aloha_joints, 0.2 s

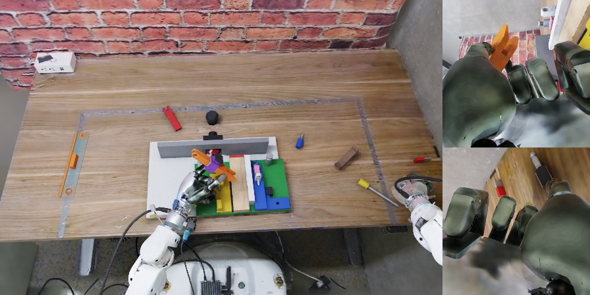R joints -113 -63 32 -110 -75 2 17, 385 -600 54, 8 -46 -88, -99 -17 0, 36, tips 40 -138 241, 42 -185 242, 32 -140 150, 53 -143 142, 67 -149 120. L joints 78 18 20 -105 -28 -9 -9, 443 -4 173, 24 -87 44, 88 0 -48, 27, tips -6 149 237, -7 190 237, 4 149 142, 22 154 132, 41 162 118. Camera 0 22 1123, 48 -2 -88, -5 -100 0
[1.356, 0.314, 0.350, -1.827, -0.492, -0.165, -0.150, 0.28, -0.006, 0.149, 0.237, -0.007, 0.190, 0.237, 0.004, 0.149, 0.142, 0.022, 0.154, 0.132, 0.041, 0.162, 0.118, -1.975, -1.106, 0.566, -1.921, -1.304, 0.031, 0.288, 0.38, 0.040, -0.138, 0.241, 0.042, -0.185, 0.242, 0.032, -0.140, 0.150, 0.053, -0.143, 0.142, 0.067, -0.149, 0.120]

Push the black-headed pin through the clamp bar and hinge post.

[1.356, 0.314, 0.350, -1.827, -0.492, -0.165, -0.150, 0.00, -0.006, 0.148, 0.237, -0.007, 0.189, 0.237, 0.004, 0.149, 0.142, 0.022, 0.153, 0.132, 0.041, 0.162, 0.118, -1.963, -1.099, 0.547, -1.908, -1.336, 0.022, 0.281, 0.36, 0.040, -0.138, 0.241, 0.042, -0.185, 0.242, 0.032, -0.140, 0.150, 0.053, -0.143, 0.142, 0.067, -0.149, 0.120]
